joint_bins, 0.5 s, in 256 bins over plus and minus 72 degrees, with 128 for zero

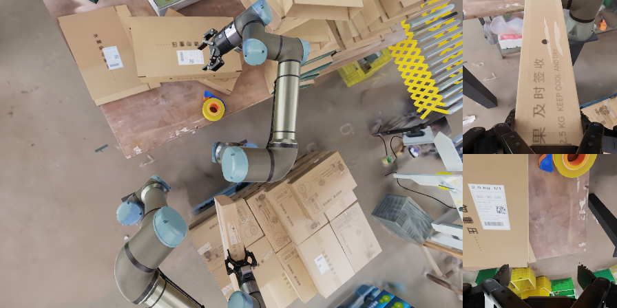R joints 62 -100 92 -72 -54 -107, 467 -247 409, 14 60 -79, -97 24 1, 88. L joints -71 -73 79 -70 -73 31, -392 -34 259, 51 -15 -85, -26 -97 1, 74. Camera 73 -7 1197, -3 -22 -97, -43 -88 21

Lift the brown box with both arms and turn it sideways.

128 128 128 128 128 128 255 126 160 96 128 129 131 98
